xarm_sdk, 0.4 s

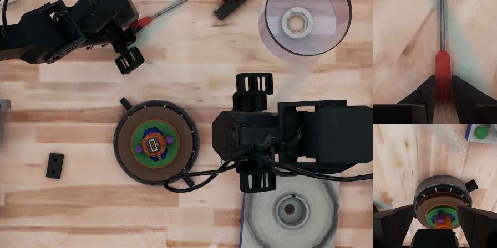R -8 -80 176, 0 33 -94, -100 -4 -1, 52. L 210 113 11, 28 -52 -81, -88 -48 0, 14. Camera 4 6 856, 0 0 -100, 1 -100 0
right.set_servo_cartesian([-7.9, -79.5, 176.3, -179.3, 19.5, -87.2])
right.set_gripper_position(556)
left.set_servo_cartesian([210.5, 113.2, 11.4, 179.9, -35.9, -61.5])
left.set_gripper_position(152)

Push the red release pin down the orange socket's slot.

right.set_servo_cartesian([-7.9, -79.4, 176.4, -179.3, 19.6, -87.2])
right.set_gripper_position(548)
left.set_servo_cartesian([202.5, 110.0, 60.3, 184.3, -35.9, -68.2])
left.set_gripper_position(0)
